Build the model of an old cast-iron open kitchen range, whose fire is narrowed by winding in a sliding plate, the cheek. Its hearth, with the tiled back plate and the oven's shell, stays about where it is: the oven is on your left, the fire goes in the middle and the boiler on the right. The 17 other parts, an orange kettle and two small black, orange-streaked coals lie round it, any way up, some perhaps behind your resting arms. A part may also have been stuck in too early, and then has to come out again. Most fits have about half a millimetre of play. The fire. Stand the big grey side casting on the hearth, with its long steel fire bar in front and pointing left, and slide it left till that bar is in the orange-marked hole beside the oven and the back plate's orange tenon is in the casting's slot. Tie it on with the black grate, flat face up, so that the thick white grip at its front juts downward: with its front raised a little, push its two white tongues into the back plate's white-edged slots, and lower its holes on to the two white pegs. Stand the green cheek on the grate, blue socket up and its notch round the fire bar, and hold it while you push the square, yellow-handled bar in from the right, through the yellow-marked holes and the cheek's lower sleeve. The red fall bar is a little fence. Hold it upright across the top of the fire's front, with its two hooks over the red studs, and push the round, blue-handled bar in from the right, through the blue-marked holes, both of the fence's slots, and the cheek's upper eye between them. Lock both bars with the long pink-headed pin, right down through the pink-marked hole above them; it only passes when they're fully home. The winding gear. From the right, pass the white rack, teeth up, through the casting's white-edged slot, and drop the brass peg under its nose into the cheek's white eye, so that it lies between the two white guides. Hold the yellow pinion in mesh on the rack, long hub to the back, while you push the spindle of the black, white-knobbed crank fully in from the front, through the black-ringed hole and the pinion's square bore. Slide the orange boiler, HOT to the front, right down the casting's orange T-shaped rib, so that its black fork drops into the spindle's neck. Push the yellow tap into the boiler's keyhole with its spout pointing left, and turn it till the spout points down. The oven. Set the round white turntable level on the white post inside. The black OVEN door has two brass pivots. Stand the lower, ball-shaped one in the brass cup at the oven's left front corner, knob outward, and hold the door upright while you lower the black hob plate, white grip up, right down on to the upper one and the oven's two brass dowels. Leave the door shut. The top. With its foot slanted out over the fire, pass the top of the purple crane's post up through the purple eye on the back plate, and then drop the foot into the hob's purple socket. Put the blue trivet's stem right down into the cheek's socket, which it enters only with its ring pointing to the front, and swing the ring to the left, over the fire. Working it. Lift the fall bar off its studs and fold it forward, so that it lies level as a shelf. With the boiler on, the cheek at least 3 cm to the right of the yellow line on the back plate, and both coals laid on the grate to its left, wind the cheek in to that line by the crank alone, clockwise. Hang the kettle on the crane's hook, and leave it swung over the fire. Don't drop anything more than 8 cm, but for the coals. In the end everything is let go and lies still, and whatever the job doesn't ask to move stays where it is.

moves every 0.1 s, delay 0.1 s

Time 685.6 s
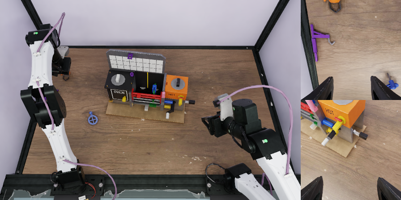C559 R558694345465568564590507542061 L403708401496599511600504500043

R496476504519472511500 L451546504490506494500
R497470505521472510500 L465543502493506495500
R497466503523472510500 L481541499495506495500
R496468503522474509500 L499526494498506496500
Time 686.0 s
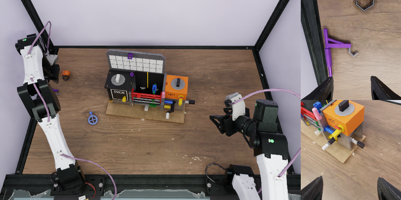C559 R564691346454558567585507552061 L386726403499600502600501501043

R495467503522476509500 L507512499502506497500
R493466502521479508500 L508506501502504498500
R493466502520482507500 L506500503503503499500
R493470502517486505500 L506494502502503499500
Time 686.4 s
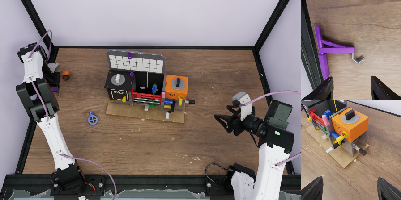C559 R566688347443549566578507563061 L385735402501600498600499500043

R494474503516489504500 L507492499501503498500
R495477504513491503500 L508490498500503498500
R495478504512492503500 L508490497500503498500
R495480504510493503500 L508490497500503498500
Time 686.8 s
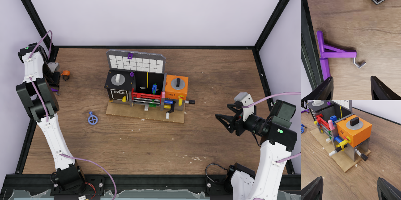C559 R566686346439544565574504567061 L384736403500600500600500500043

R496480505510494503500 L508490497500503498500
R496480505510494503500 L509490496500503498500
R496480505510495503500 L509490496500503498500
R496480505510495503500 L508490496500503498500
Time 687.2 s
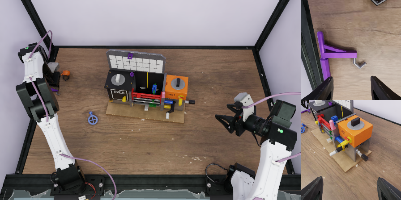C559 R566686346438544565574504568061 L384736403500600500600500500043

R497480506510495503500 L508489497500503498500
R497480505510495503500 L508489497500503498500
R497480505510495503500 L508488497500503498500
R496480505510495503500 L508489497500503498500
R496480505510494503500 L508488497500503498500
R496480505510494503500 L508488497500503498500
R496480505510494503500 L508489497500503498500
R496480505509495503500 L508489497500503498500
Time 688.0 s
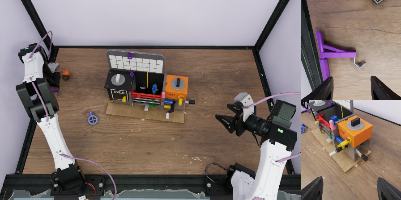C559 R566686346438544565573504568061 L384737403500600500600500500043

R496480505509495503500 L508488497500503498500
R496482505509495503500 L508488497500503498500
R497484505508495503500 L508489497500503498500
R497485505508496503500 L508489497500503498500
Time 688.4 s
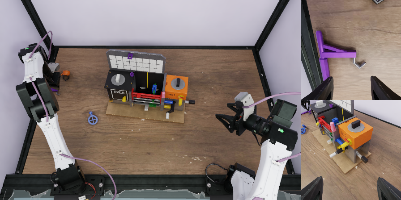C559 R566685346437543565573503568061 L384737403500600500600500500043

R497485505508496503500 L508488497500503498500
R497485504508496502500 L508488497500503498500
R497485504508496502500 L508489497500503498500
R497485504507496502500 L508489497500503498500
R497485504507496502500 L508489497500503498500
R497485504507496502500 L508488497500503498500
R497486504507496503500 L508488497500503498500
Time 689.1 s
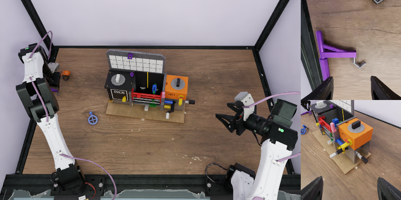C559 R566685347437543565573503569061 L384737403500600500600500500043

R497486504507496503500 L508489497500502498500
R497488504507496502500 L507489498
R498489504507497502500 L507489498
R498489504506497501500 L507489497
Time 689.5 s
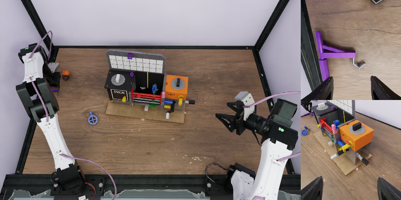C559 R565684347436541565572503569061 L384737403501600500600499499043

R498489503506497501500 L507488498
R498490503506497501500 L506489498
R498490503506497501500 L507489497
R498490503506497502500 L506489498
R498490503506497502500 L506489498
R498490503506497502500 L507489497
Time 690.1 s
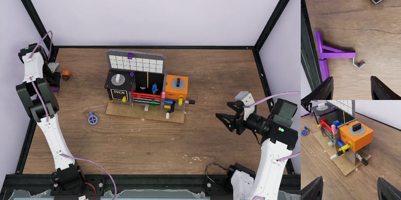C559 R565684347436541565572502570061 L384737403501600500600499499043

R499490503505497501500 L507489498
R499490503505497501500 L507489498
R499491503505498501500 L507489497
R498493502504498501500 L506489497
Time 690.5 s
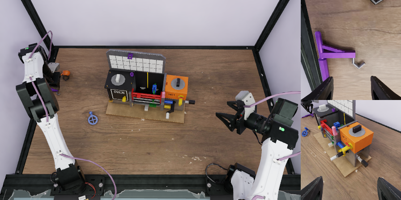C559 R565683347435540565571502570061 L384737403501600500600499499043

R498493501504498501500 L507489498
R498494501503499501500 L507489497
R498494501503499501500 L506489497
R498494501503499501500 L507489497
R498494501503499501500 L507489497
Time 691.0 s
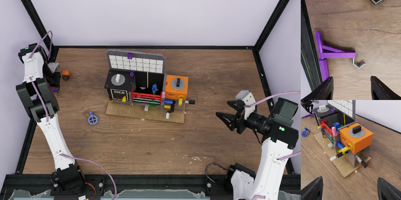C559 R566683347435540565571501570061 L384737403501600500600499499043

R498494501503498501500 L507489497
R498495500503499501500 L507489497
R498496500502499501500 L507489497
R498496500 L507489497
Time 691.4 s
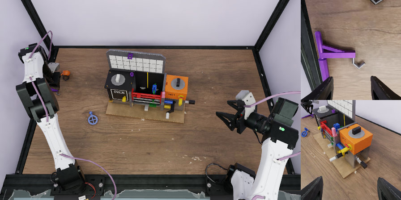C559 R566682348435539565571500571061 L385737403501600500600499499043

R498496500 L507489497
R498496500 L506489498
R498496500 L504489499
R498496500 L502489500
R499496500 L502489501
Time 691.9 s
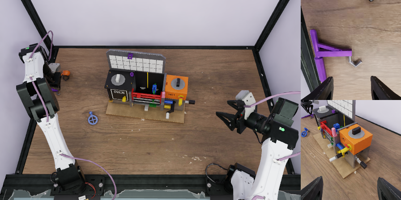C559 R566682348435539565571500571061 L386737402502600499600498499043

R499497500 L502489501
R499497500 L501489502
R499497500 L501489502
R499498500 L501489502
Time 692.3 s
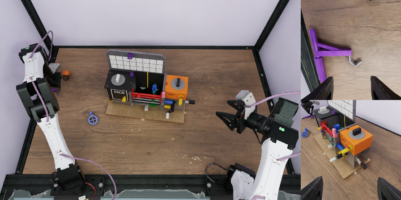C559 R565682348435538565571500571061 L386736402502600498600498499043

R499498500 L501489502
R499498500 L501489502
R499498500 L501489502503501501500
R499498500 L501490502
L501491502
L501494500
L501497500
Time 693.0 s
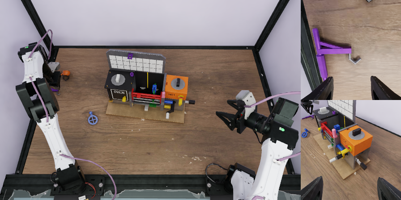C559 R565681348435538565571499571061 L386734402502600500600498498043

L502498500
L501498500
L501497500
L501498500
L501498500
L501498500
L501498500
L501498500
L501498500
L501498500
L501498500
L501498499
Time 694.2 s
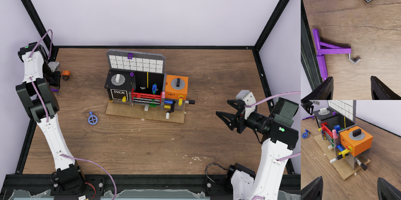C559 R565681348434537565571500571061 L386734402502600500600498498043

hold
hold
L500502499
L500504499
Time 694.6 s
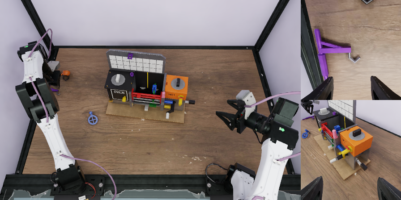C559 R565681348434537565571500571061 L386733402501600501600499498043

L500504499
L500503499
L500504499
L500504499
L500504499
L500503499
L501507499
L501511499
L501517500
L501520504
L499515506
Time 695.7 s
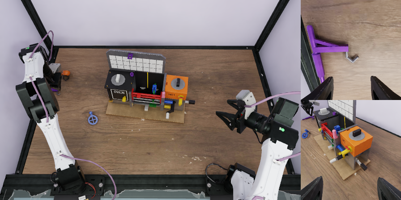C559 R565681348434537566571500571061 L387736401502600498600498497043

L499515507
L498515507
L498517506
L499514505
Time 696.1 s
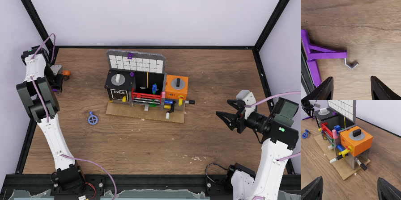C559 R565681348434537566571500571061 L387739401502600499600498497043

L499514505
L499515504
L499516504
L498516504
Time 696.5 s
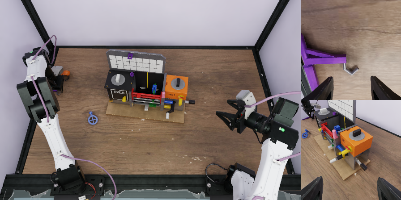C559 R565681348434537566571500571061 L387742402502600500600498497043

L498515504
L499514503
L499514502
L499512501
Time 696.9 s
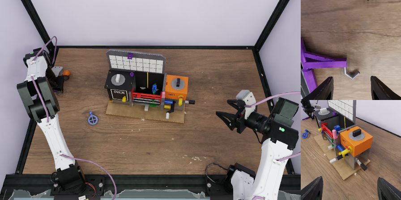C559 R565681348434537566571500571061 L387743402501600501600499497043

L499512501
L499512501
L499511501
L499511501
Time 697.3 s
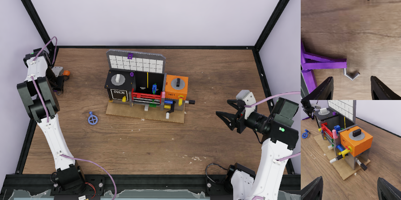C559 R565681348434537566571500571061 L387743402501600501600499497043

L499511501
L499511501
L499511501
L499511501
L500510501
L500510500
L500510500
L500510500
L500510500
L500510500
L500510500
L500510500
L500510499
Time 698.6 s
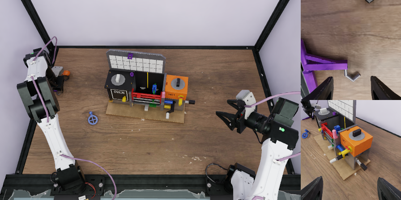C559 R565681348434537566571500571061 L387743403501600502600499497043

L500510499
L500507499
L500504499
L500503499
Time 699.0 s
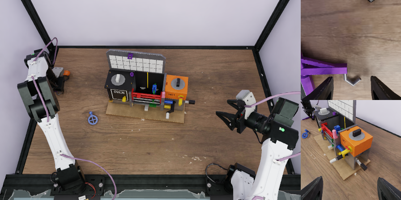C559 R565681348434537566571500571061 L387745403501600501600499497043

L500503499
L500503499
L500503499
L500503499
L500503499
L500503499
L500503499
L500502499
L500502499
L500502499
L500502499
L500502499
L500502499
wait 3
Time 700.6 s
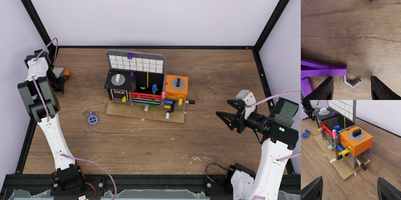C559 R565681348434537566571500571061 L387746403502600500600498497043

hold
L507489499502500500500
L514478499504500501500
L520478487504500501500
L523477477504500501500
L521478469505500501500
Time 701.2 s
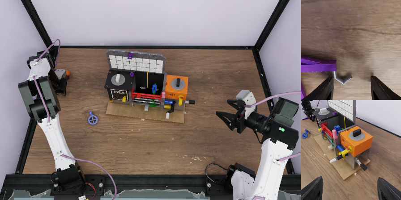C559 R565681348434537566571500571061 L391746399503600498600497497043

L516480468507500501500
L508481482508500502500
L508484483508500502500
L508487483508500503500
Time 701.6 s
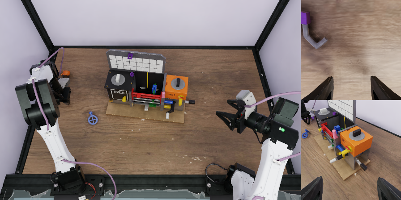C559 R565681348434537566571500571061 L397744386504600496600496497043

L508490481506500502500
L509487480506500502500
L507486484507500503500
L508488481506500502500
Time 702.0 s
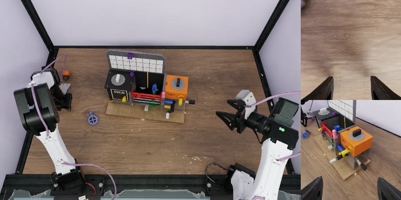C559 R565681348434537566571500571061 L401745377504600497600496498043

L508488483506501502500
L506489489506501502500
L505490492506501502500
L503490496505501502500
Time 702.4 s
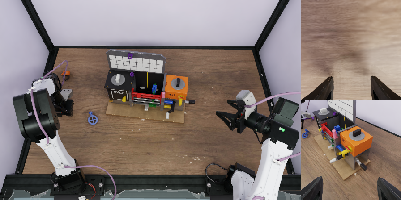C559 R565681348434537566571500571061 L403745370504600497600496498043

L502492498505500502500
L501494500505500502500
L502496499505500502500
L501495501505500502500
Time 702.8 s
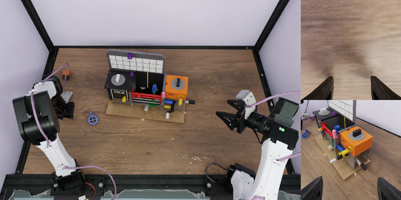C559 R565681348434537566571500571061 L405746367504600497600496498043

L499495503505501502500
L498496503503501502500
L498497502503501502500
L498497502503501502500
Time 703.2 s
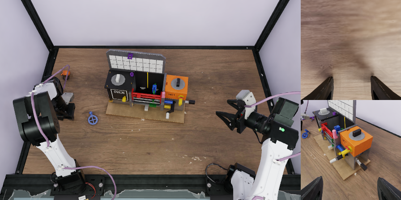C559 R565681348434537566571500571061 L405746367503600498600497498043

L498497502503501502500
L498497503503501502500
L498497503503501502500
L498497502502501502500
L498497502
L498497503
L498497503
L498497502
L498497502
L498497502
L498497502
L498497502
L498497503
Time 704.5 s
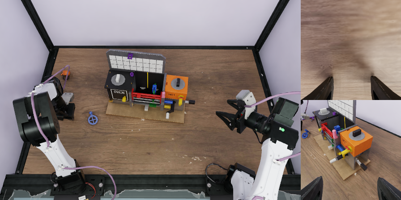C559 R565681348434537566571500571061 L405746367503600499600497498043

L499497503
L499497502
L499497501
L499497501
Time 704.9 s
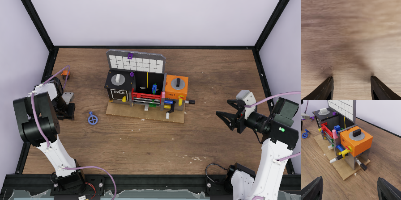C559 R565681348434537566571500571061 L405746367503600499600497497043

L499497501
L499497501
L499497501
L499497500
L499497499
L499498499
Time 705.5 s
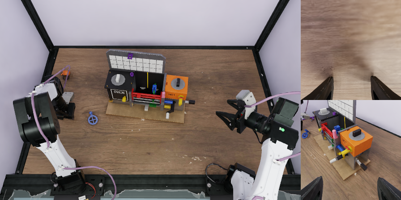C559 R565681348434537566571500571061 L405746368502600500600498497043

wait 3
L494487504
L488474510498500500500
L482469523
L477470533
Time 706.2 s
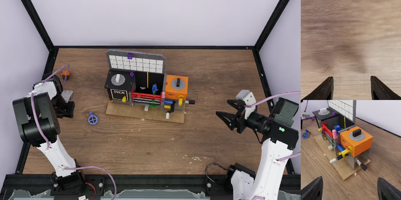C559 R565681348434537566571500571061 L404742370502600501600499497043

L478483529496500498500
L478500523492500496500
L478507523491500496500
L479508525493500496500
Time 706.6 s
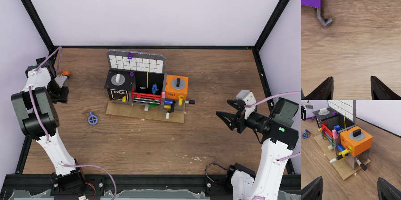C559 R565681348434537566571500571061 L398734383500600505600500496043

L480508526494500497500
L483506522495500497500
L484506519495500497500
L488507510495500497500
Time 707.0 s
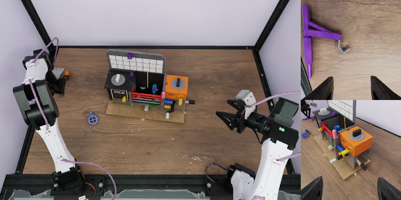C559 R565681348434537566571500571061 L392734395501600503600499496043

L489508507495499497500
L491508504495499497500
L490508506496499497500
L491509504496499498500
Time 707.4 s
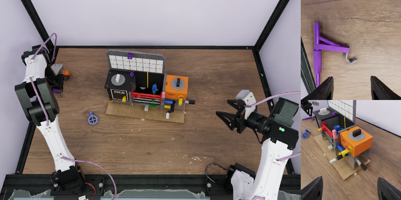C559 R565681348434537566571500571061 L390734400501600503600499496043

L491509502496499497500
L492509501496499497500
L492508501496499498500
L494508501497499498500
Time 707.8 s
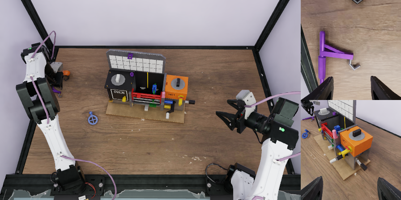C559 R565681348434537566571500571061 L389734402501600503600499496043

L497506501498499498500
L497507500
L498507499
L497507499
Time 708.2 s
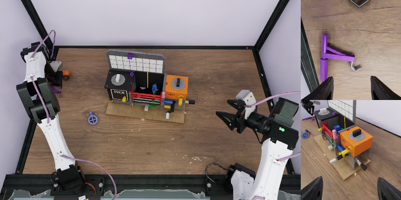C559 R565681348434537566571500571061 L388734403501600503600499496043

L497507498498499498500
L496508498498499498500
L496508498498499498500
L497508498498499498500
L497508498497499498500
L497508498497499498500
L497508498498499498500
L497508498498499498500
L497509498497499498500
L497509498497499498500
L496509498497499498500
L496509498497499498500
L496509498497499498500
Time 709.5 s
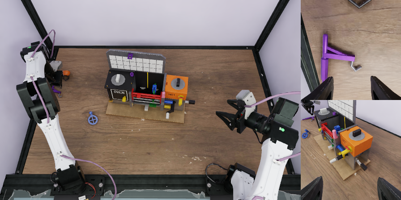C559 R565681348434537566571500571061 L388733403501600503600499496043

L497509497497499498500
L497509497497499498500
L498509497
L498507498
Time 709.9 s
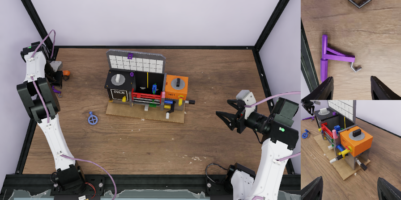C559 R565681348434537566571500571061 L388734403501600502600499496043

L498506498
L498506498
L498506498
L498506498
L498506498
L498505498
L498503498
L498500499
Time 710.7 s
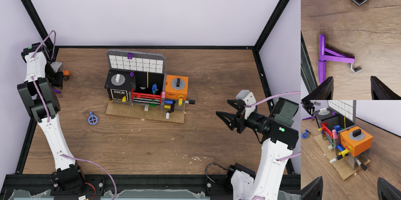C559 R565681348434537566571500571061 L388736403502600501600498496043

L498499500
hold
hold
hold
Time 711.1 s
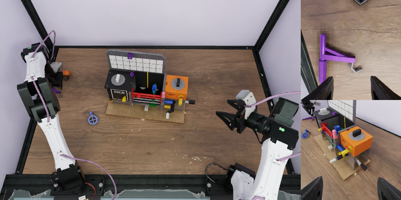C559 R565681348434537566571500571061 L388736403502600500600498496043

hold
L500503497501504500500
L502507495501508500500
L505513492501513500500
L506512493502515500500
L504505498505514501500
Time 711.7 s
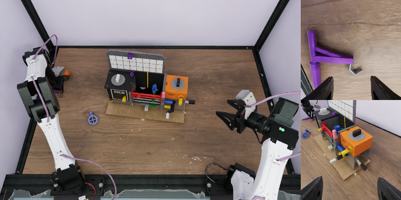C559 R565681348434537566571500571061 L389742399504600496599496490043

L502493504508511502500
L501489507509508502500
L500488508508505502500
L501492507507504502500
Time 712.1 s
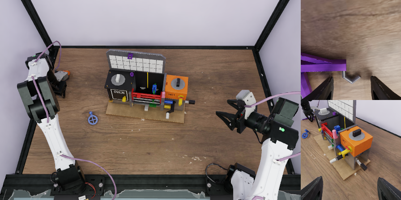C559 R565681348434537566571500571061 L389746398503600495598496481043

L502494505506503501500
L502496504505502501500
L502498504504502501500
L502498504504501501500
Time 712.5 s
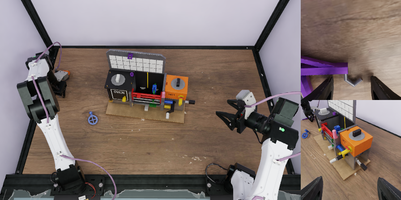C559 R565681348434537566571500571061 L389746398503600497598497480043

L502498504504501500500
L503498504504501500500
L502498504504501501500
L502497504504501501500
L503498504504501500500
L502498504504501500500
L503498504504501500500
L503498504504501500500
L503498504504501500500
L503498504504501500500
L503498503504501500500
L502498503503501500500
L503498504503501500500
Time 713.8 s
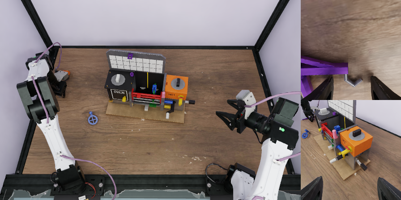C559 R565681348434537566571500571061 L389746399502600498598497479043

L503498504503501500500
L503498503
L503498503502501500472
L503499502502501500472
